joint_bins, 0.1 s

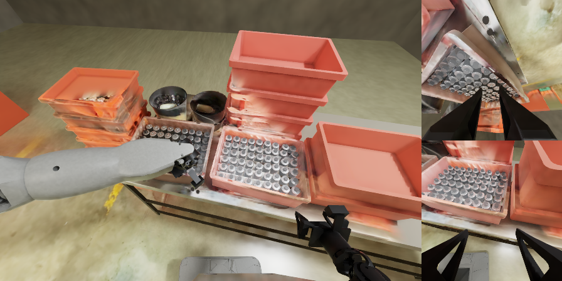R joints 57 -29 -5 146 -34 -29 -26, 282 -276 166, 80 -3 -60, -3 -100 1, 89. L joints 68 53 -94 -121 -44 26 87, 466 182 165, 29 25 -92, -68 74 -1, 32. Torso joints -275. Base. Camera 159 60 743, 60 0 -80, 0 -100 0

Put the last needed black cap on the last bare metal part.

128 128 128 128 128 128 128 253 128 127 128 127 127 128 129 92 128 128 128 128
